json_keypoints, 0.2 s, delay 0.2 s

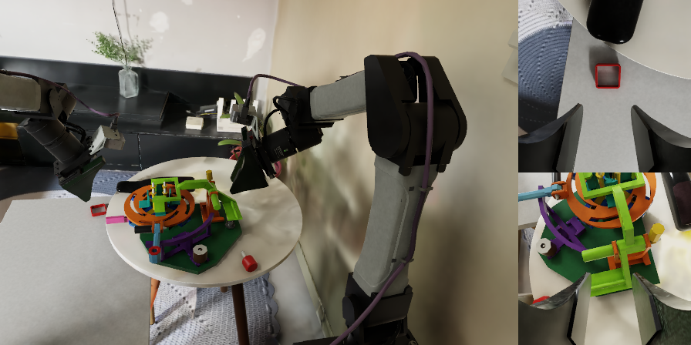R 343 -150 123, 10 86 -50, 98 -16 -8, 43. L 472 171 25, 13 -47 -87, -97 -24 -1, 51. Camera -269 -20 560, 80 -24 -55, -21 -97 11
{"right": {"points": [331.5, -253.4, 182.3, 312.7, -145.1, 125.0, 374.3, -154.9, 120.2]}, "left": {"points": [457.2, 227.8, 129.7, 437.8, 162.4, 24.7, 507.0, 179.5, 25.5]}}

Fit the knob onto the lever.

{"right": {"points": [248.0, -243.5, 192.9, 275.7, -140.9, 128.7, 328.5, -175.9, 127.0]}, "left": {"points": [457.0, 227.5, 129.8, 437.3, 162.1, 24.8, 507.2, 179.4, 25.5]}}
